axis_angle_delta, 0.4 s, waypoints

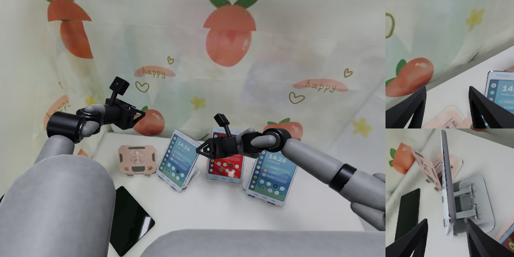R 483 37 154, 26 81 -52, 57 -57 -60, 42. L 565 260 256, 70 -51 -49, -59 -81 0, 47. Base. Camera 66 65 675, 71 1 -71, 1 -100 0

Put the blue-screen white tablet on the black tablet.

right position: 1.1 2.8 -2.0; rotation: 0.68 0.20 0.70 5.1; gripper: 3.7
left position: 0.0 0.0 0.0; gripper: 4.7
base: 0.0 0.0 0.0
